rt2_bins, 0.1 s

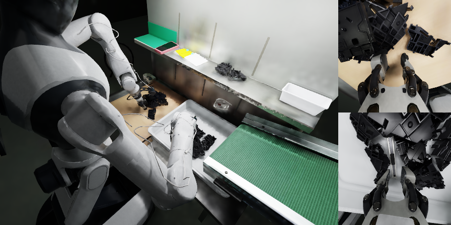R 392 -253 25, 27 9 -96, 31 -95 0, 29. L 394 155 25, 28 -13 -95, -39 -92 1, 32. Camera -38 -570 803, 48 51 -71, 73 -68 0

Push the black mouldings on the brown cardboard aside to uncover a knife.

0 131 132 128 127 127 130 114 128 128 128 128 127 114 187
